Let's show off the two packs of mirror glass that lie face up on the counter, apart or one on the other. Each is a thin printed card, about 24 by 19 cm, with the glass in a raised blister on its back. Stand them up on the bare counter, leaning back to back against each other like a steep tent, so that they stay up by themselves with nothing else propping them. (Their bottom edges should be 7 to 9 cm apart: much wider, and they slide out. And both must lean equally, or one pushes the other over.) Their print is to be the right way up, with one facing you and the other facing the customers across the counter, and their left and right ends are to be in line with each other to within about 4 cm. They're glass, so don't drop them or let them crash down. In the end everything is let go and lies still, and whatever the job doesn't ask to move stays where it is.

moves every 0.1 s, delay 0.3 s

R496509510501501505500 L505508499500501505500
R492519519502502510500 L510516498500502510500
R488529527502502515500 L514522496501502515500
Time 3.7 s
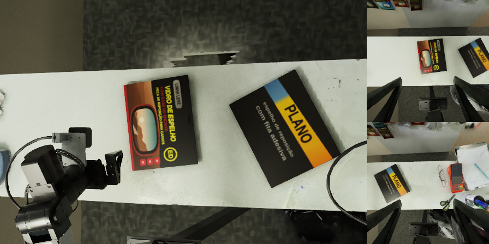C571 R525754249498588548600502501098 L365756248502590544600498500098

R485532532503503519500 L513520497503502518500
R485525531504503518500 L506513499505499517500
R485525530505503519500 L504514501506498518500
R484526529506503520500 L505516502506498520500
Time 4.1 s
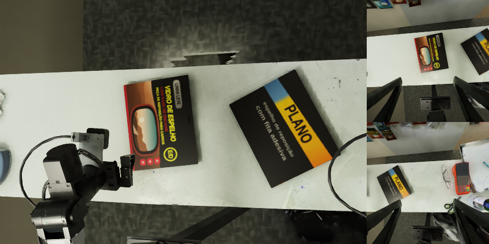C571 R522762254490587548599512499098 L371764246495591541599508493098

R486523524505503518500 L505514501506498517500
R485525523504503519500 L505514501506498518500
R484526523504503521500 L505516501507497520500
R486521518503502518500 L504512501506497517500
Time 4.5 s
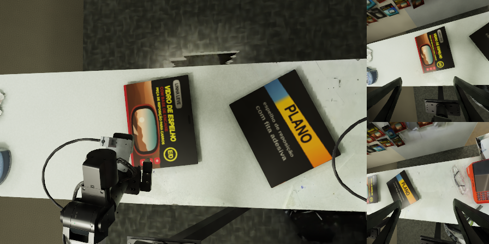C571 R518772261477584550596528496098 L377772244482589542596526487098

R484525516503502520500 L505514500506497518500
R482526515503502521500 L505516501507497520500
R486520510503501517500 L504515500505498517500
R484522508502501519500 L505518500505498519500
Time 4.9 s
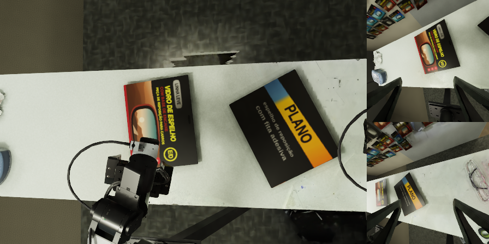C571 R514781266465578551590544494098 L380778244469584545590541485098

R483522506503501522500 L507518500506498521500
R479530500501500525500 L512524498506500524500
R477532496500500527500 L513528497505501526500
R476527492500499527500 L511525498507500526500
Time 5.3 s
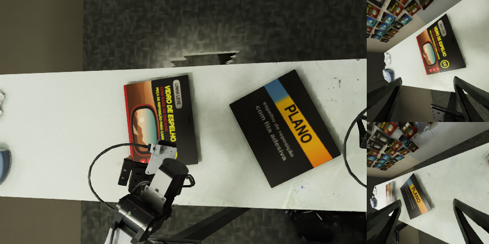C571 R510789267455572552582557493098 L384785243458578547582555483098

R475522489501499527500 L511522498508501526500
R475518483501498527500 L512522498508502526500
R476516479501498527500 L511521496507502526500
R483506486502498520500 L504510497507501520500
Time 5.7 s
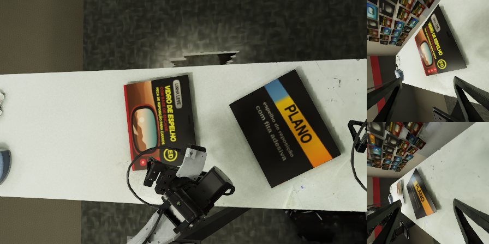C571 R503804262437560550564576488098 L393798241442564550563575479098

R485501487502497518500 L503505497507501518500
R487497488503497516500 L504500499507502515500
R487501482501497516500 L506502499505503516500
R488503481499497515500 L506501499503503515500
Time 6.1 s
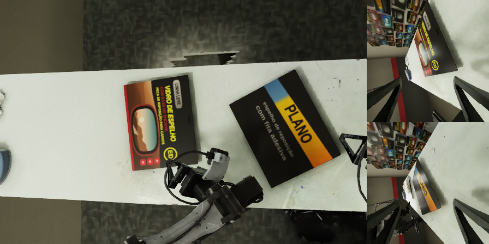C571 R497810256426547548547587487098 L397808240431550553547586480098

R490500485499497512500 L504497500503503514500
R492498488500497510500 L503495501503503512500
R493498489500498509500 L502494500502503512500
R494499489499498509500 L501494500501503511500
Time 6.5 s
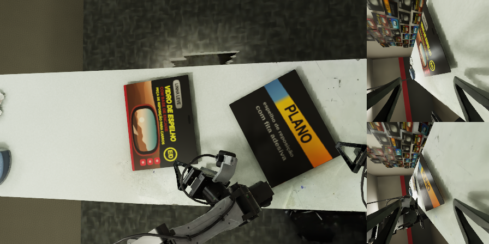C571 R494812251420538547536592486098 L399812239427541555537591481098

R494500489499498508500 L502493500501503511500
R495500489499498508500 L502493500500503511500
R494500488499498507500 L502494500500504512500
R496499491499498506500 L501493500500503511500
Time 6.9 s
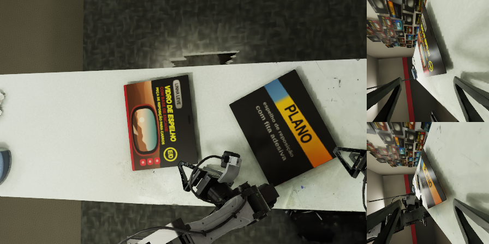C571 R492812248418534546531594487098 L401814239426537556533593483098

R497498494499498505500 L500491500500503509500
R498498496500499504500 L499489500500503508500
R498498496500499504500 L499488501499503507500
R498498496500499503500 L499488500499503508500
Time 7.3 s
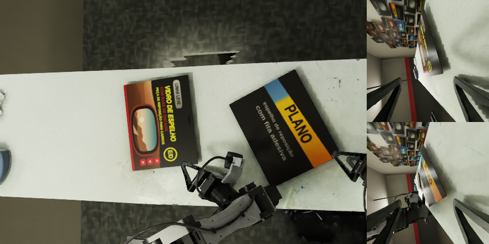C571 R491813246416531545528595486098 L401815239425533557529594483098

R498499496499499503500 L498488501499503508500
R499499496499499503500 L498490500499503507500
R499500497 L498493500499502506500
R499500498 L498495499499501504500
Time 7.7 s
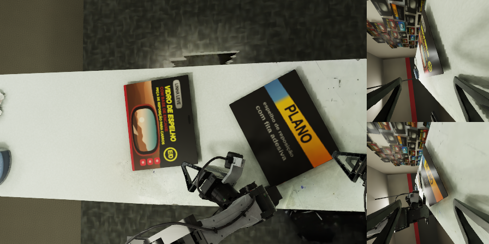C571 R491812246416530545527595487098 L402815239425532557528595484098

R499500499 L499498499
hold
hold
hold
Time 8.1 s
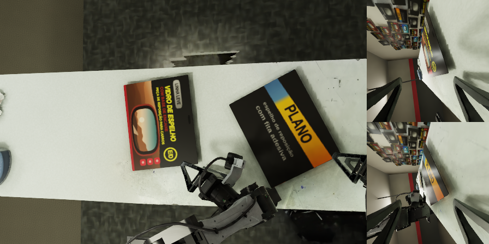C571 R491812245415528544525596486098 L401812239424529559523596482098

hold
R497502502 L496504503
R494504505501500499500 L493507506
R492506506 L489508509
R491506507 L486508510
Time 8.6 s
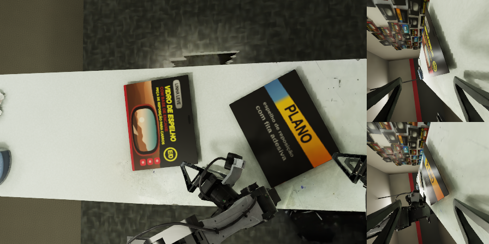C571 R491812246415528544525596486098 L401812239424528559522596482098

R492505509501501498500 L484507511
R493503511502502497500 L486505512
R493502511502502497500 L487502512501501497500
R493501510502502497500 L488500513502501496500
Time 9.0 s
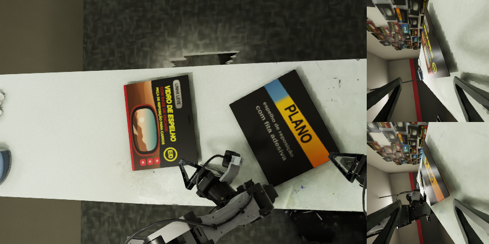C571 R488814246414527543523596486098 L398814241424528558521596482098

R493501510501503497500 L492498510502501496500
R493502510501503498500 L497498508502501497500
R493502510501503498500 L500498505502501497476
R493502511501503498500 L499497504502501497476
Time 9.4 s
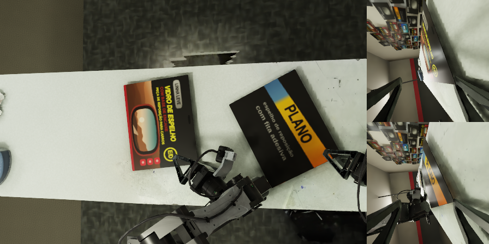C571 R485814248414527542524596487098 L394815244424528558521596481098

R496500510502503498500 L498494503502500498462
R499500508502503498500 L498490502502500498474
R501500507501503498475 L498485502502500498461
R501500505501502497476 L497482502501500499474
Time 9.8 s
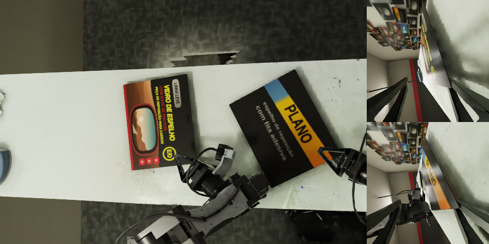C571 R482814249414528542524596486098 L394816244424529559522596481063

R501497505502502498462 L497478502500500500463
R500493505502501498474 L497476501500500501476
R500487504502501498461 L497476501500500501491
R500482504503501498474 L499480500
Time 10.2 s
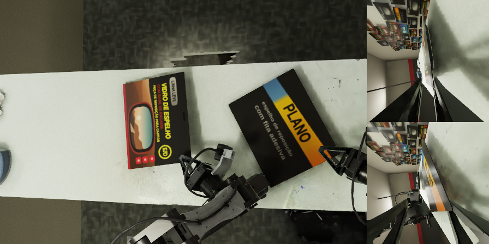C571 R482815249414528543524596485063 L394813244425530559524595482009

R500479505503501498462 L499479500
R500479506502501499475 L498477500
R500480506501500499491 L498479501
R501485504 L498483501
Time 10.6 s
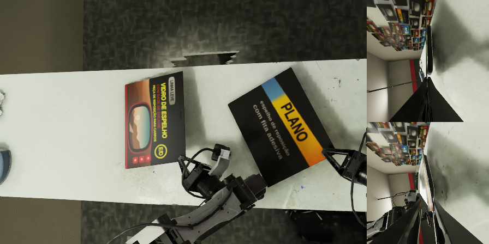C571 R482812249415529544525596486009 L394808244425529559523596482002

R501487504 L498488501
R501486504 L498490501
R500484505503500499498 L498490502
R500482506504500499498 L498490502
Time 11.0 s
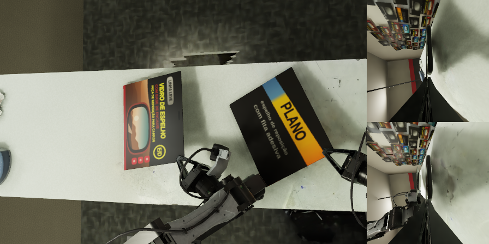C571 R482808249415529544525596484003 L394805244425530559524595482002

R500480507505500499498 L499491502
R500481507506500499498 L499493502
R500482508506499499498 L500496501
R499483508507499500498
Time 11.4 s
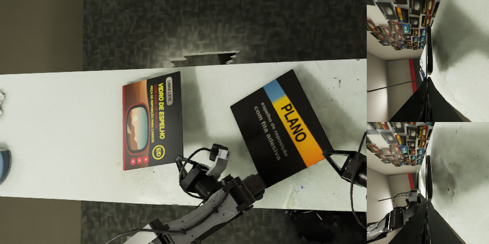C571 R482807249415531543525595481003 L394803244425530559524595482002

R499484508507499500498
R499484507507499500498
R499484507507499500498
R499485507507499500498
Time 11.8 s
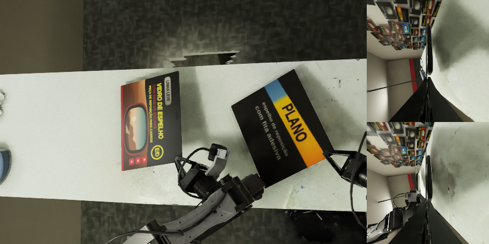C571 R483806249416532544525595480003 L394803244425530558524595482002

R499488506506499500498
R499493503504499500498
R499497501
R499497500
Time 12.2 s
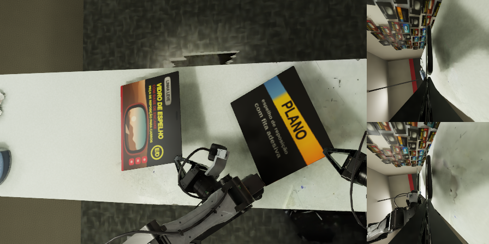C571 R483803250416530545526595485003 L394803244425530558524595482002

R499498500
hold
hold
hold
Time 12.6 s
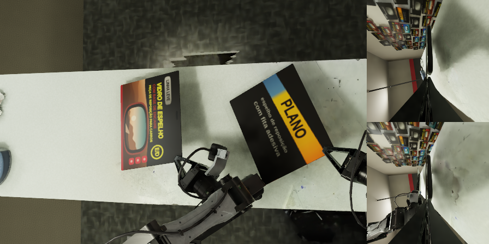C571 R482803251416530545526596486003 L394802245425529559523596482002

hold
hold
R499493492503496499498 L501493502499502498498
R498486484506493498498 L503485503498505496498
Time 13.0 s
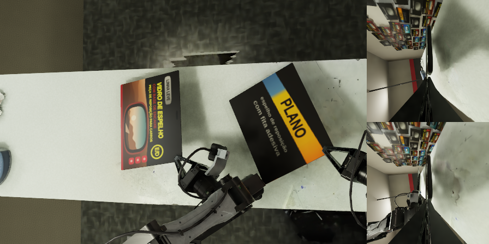C571 R482802251416529545526596487003 L394802245425529559523596482002

R497479476510489496498 L505474505496508493498
R497476471512487495498 L505468507494510491498
R497479468511486494498 L506468508492512492498
R498484467510486494498 L507470508490513492498
R498487467509485494498 L512471510488515491498
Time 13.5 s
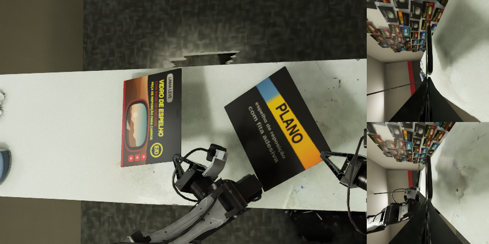C571 R481795246413527542531595502003 L395794246431534564529594481002

R497487466508485494498 L516469512488516489498
R497487467509485495498 L519466514488518486498
R496486467509485495498 L521464515488520485498
R497492474505489498498 L520477513491516488498
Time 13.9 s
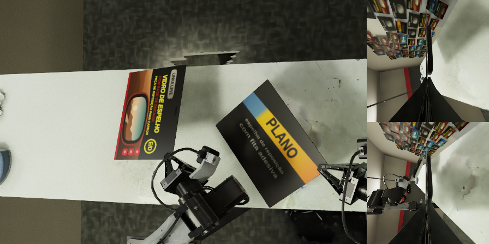C571 R480787239410528534537590522003 L395781247441544568533589470002

R497492476505488498498 L523479514491517487498
R497490476506487497498 L526478515491519485498
R496486478509485496498 L527473517491521481498
R495486479510483496498 L528467518492523478498
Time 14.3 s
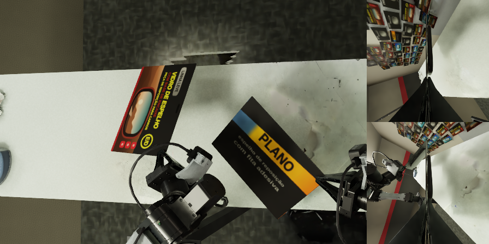C571 R480783234409531527540583539003 L396771249454556569536583457002

R495491481510483496498 L530470517493525478498
R495494483510482495498 L533475517492526478498
R494497487510482494498 L536482516492527477498
R495499492510482493498 L538484517493528476498
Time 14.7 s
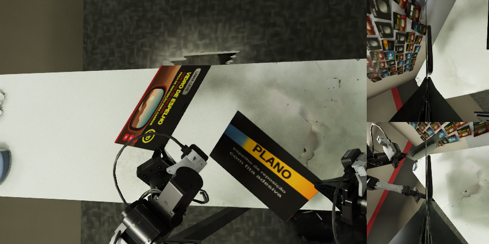C571 R479777232408533520539571558003 L397762252471569567540572443002

R496503497510483493498 L540489520494528476498
R496506500510483492498 L542492521494529476498
R496509504510483492498 L544496522495529475498
R496511508510483492498 L544496522497530474498
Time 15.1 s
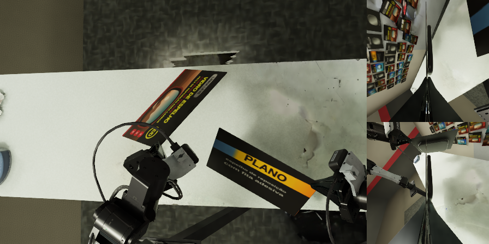C571 R477774233408538511531555577003 L398759254492580560540558429002

R498513512510483492498 L544499522498530473498
R498515514510483491498 L545499523499530472498
R498517516510483491498 L545502524500530471498
R498518516509483491498 L546504525501530470498
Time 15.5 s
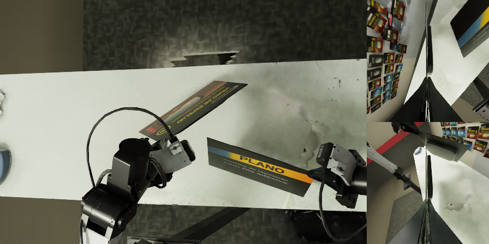C571 R476775240410544504521535591003 L401764256512587547535541416002

R499518514507484492498 L545507525502529469498
R500518511505486492498 L544511524502529469498
R501515500500490494498 L539506519504524474498
R502511491495494496498 L537508516503523476498
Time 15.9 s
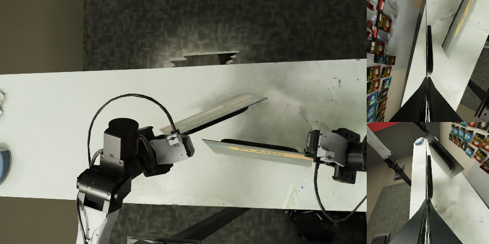C571 R474779250415552500508514599003 L405770259533588534526526407002

R502509486491497498498 L534509512502521477498
R502507486489499498498 L531511511500520478498
R501507486488499499498 L528510510500518479498
R501507486488499499498 L526508508500516481498
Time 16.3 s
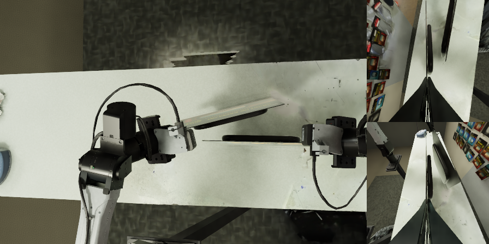C571 R474781254417556499501504600003 L409775262548584526516520403002

R501506487488500499498 L524507506501514482498
R501504488490500499498 L523506505501513483498
R501501490493500499498 L522506505500512483498
R500500493495500500498 L521507505500512484498
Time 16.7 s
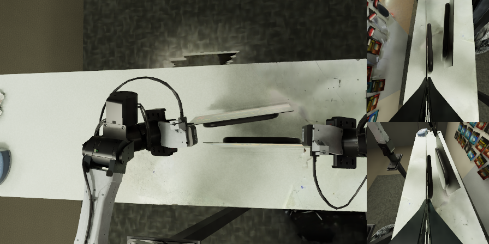C571 R475782253417556496500508600003 L412779264557580518509516402002

R500500496497500500498 L520507505499511484498
L519503504500509485498
L517500504501508487498
L516498504502507488498
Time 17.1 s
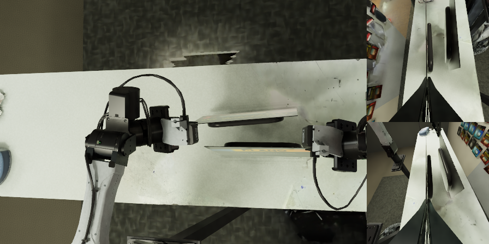C571 R475782250418556492500514599003 L413781265561578514504514401002

L516498503502506488498
L516498504502506488498
L516498504502506488498
L515498502501506488498
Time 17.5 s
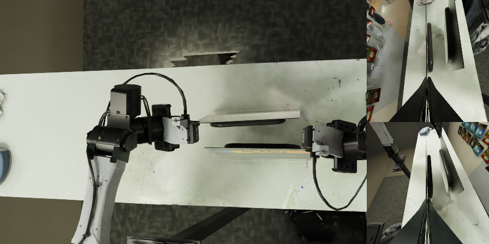C571 R475782250418556492500515599003 L414782265563577513503514401002

L514496501501505489498
L512493500501503491498
L509491499501502492498
L508490499501502493498
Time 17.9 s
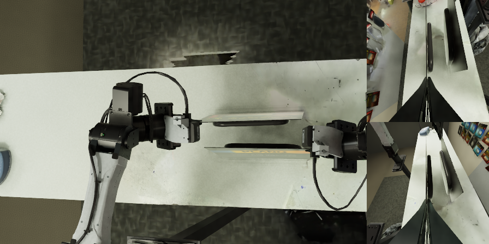C571 R475782250418556492500515599003 L415784266566575510500513401002

L508490500501502493498
L507490500501501494498
L505492501501501496498
L502494501
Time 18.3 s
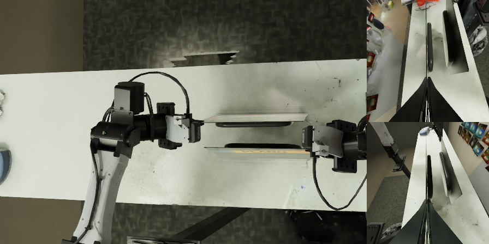C571 R475782250418556492500515599003 L416784266568573509500513401002

L501496501
L500497501
L500497501
L499497501
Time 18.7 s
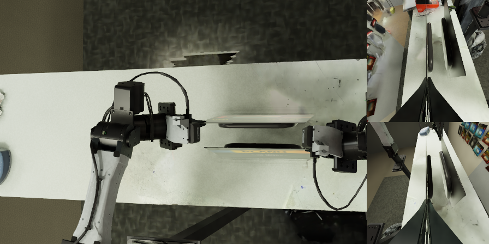C571 R475782250418556492500515599003 L418782265571570509499513401002

L499497501
L499498501
hold
hold
hold
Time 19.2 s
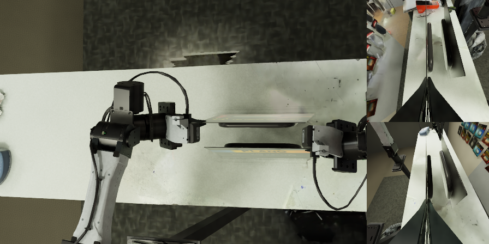C571 R475782250418556492500514599003 L418781266571570509499514401002

R500502502 L497504497500499502498
R501505505 L495506495500499503498
R501506506 L494508493500499504498
R501505505 L493508493500499504498
R501504505 L494508492501499504498
R501503506 L494507491502500504498
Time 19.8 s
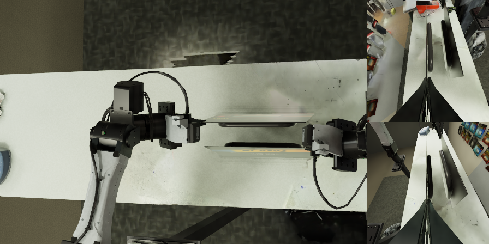C571 R475784251418556492500515599003 L418782265571570509499513401002

R501504506 L494507491503499503498
R501504506 L494506493503499503498
R501503505 L495505494503499503498
R501502504 L495504496503499503498
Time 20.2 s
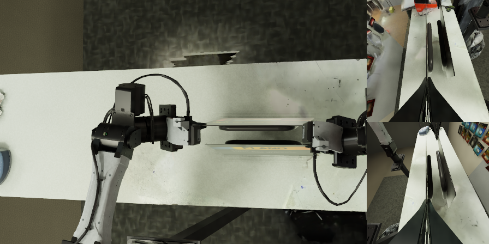C571 R475785253418556492500515599003 L417784263571570507499512401002

R501501503 L495504497503499503498
R501500502 L495503497502499503498
L495502498502499503498
L495502498502499503498
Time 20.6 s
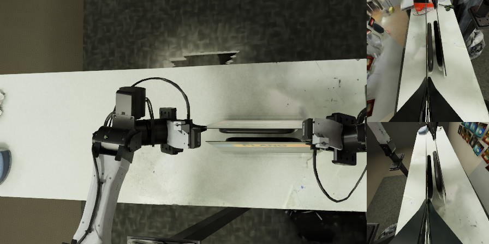C571 R475786254418556492500515599003 L417785262571570508499513401002

L495502498502499503498
L495502498502499503498
L496502499501499503498
L498501500
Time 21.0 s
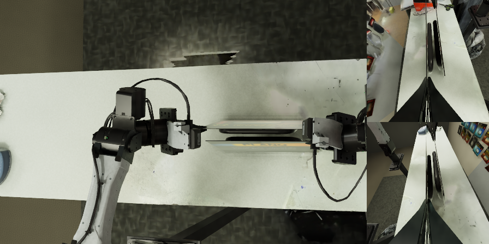C571 R475786254418556492500514599003 L417785262570571509499513401002

hold
hold
hold
hold
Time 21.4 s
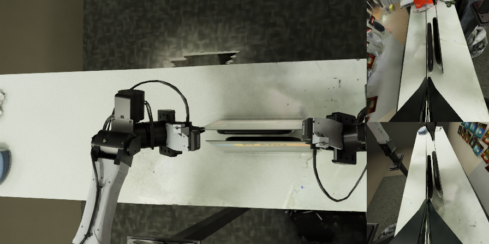C571 R475786254418556492500514599003 L416785262569572510499514401002

hold
R500500500499500500514 L501500500500501499514
R500500500499500500505 L501500500500501499505
hold
R502505497
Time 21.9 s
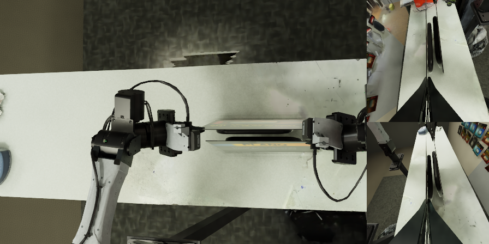C571 R474786254417556492500514599004 L416785262568572510499515401004

R503507497498500497500 L499502499
R503506497498500497500 L499502499
R502506497498500497500 L499502499
R502506497498500497500 L499502499
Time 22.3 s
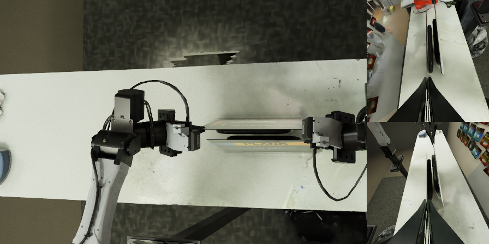C571 R474784255416554493500513599005 L416785262569571510499515401004

R502506497 L499502499
R502505498 L499502499
R502504498
R501503499
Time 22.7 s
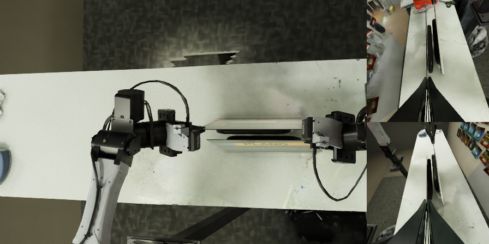C571 R474785255417555492500513599005 L416785262569571510498516401004

hold
hold
hold
hold
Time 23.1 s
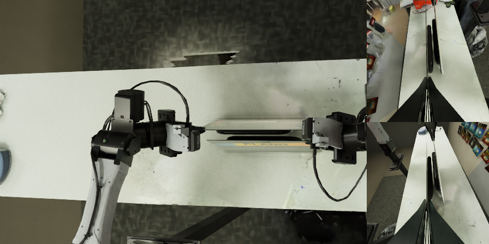C571 R475786254418556492500514599005 L416785262569572510498515401004

hold
L500501500500499501505
L500501500500499501505
hold
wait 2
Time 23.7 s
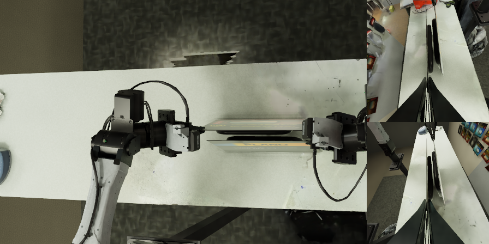C571 R475786254418556492500515599005 L416785262569572510498515401007

hold
R500499500500500501506
R500499500501500501506
hold
hold
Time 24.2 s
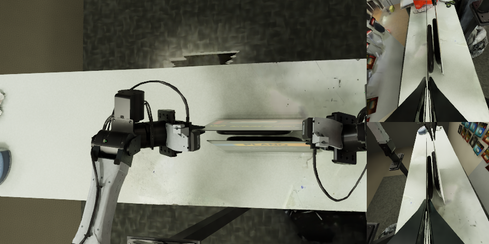C571 R475786254418556492500515599007 L416785262569572510499515401007

R499498501
R499498501
R499498501501500501506 L500499500500500500508
R499498501501500501506 L500499500500500499508
